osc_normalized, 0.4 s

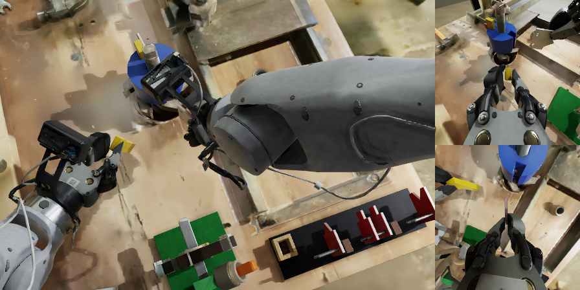R 478 -1 151, 44 25 -86, 48 -87 -1, 5. L 487 147 132, 66 -65 -38, -70 -71 0, 12. Camera 223 42 798, 30 -9 -95, -29 -96 0

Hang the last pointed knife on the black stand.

[-0.157, -0.083, 0.016, 0.005, -0.001, 0.461, 1.00, 0.000, 0.000, 0.000, 0.000, 0.000, 0.000, 1.00]
